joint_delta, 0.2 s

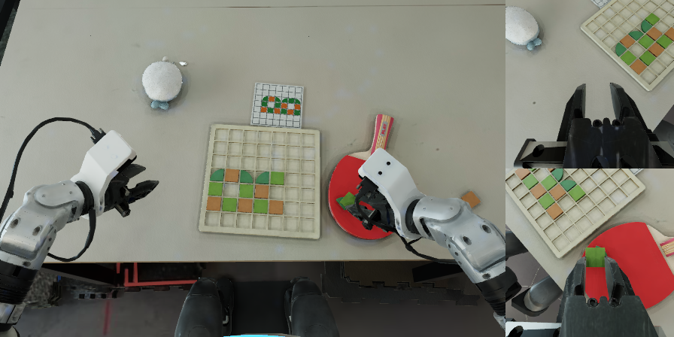R joints -17 -76 17 -20 59 48 28, 267 -177 70, 41 48 -77, 71 -70 -6, 23. L joints -28 74 -24 -6 -54 39 -35, 318 180 86, 51 -54 -68, -72 -70 1, 33. Camera 89 3 678, 38 -1 -93, -2 -100 0

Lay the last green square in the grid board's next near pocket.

R304592700572325491682488 L500500500500500500500501
